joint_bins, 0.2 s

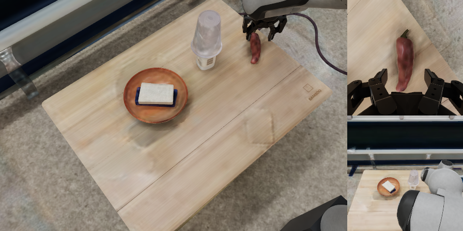R joints -18 35 -7 -102 5 136 -32, 598 -272 68, -2 0 -100, -66 -75 1, 64. Camera 213 420 890, 37 -29 -89, -64 -77 -2

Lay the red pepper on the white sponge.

129 128 127 127 128 129 129 191
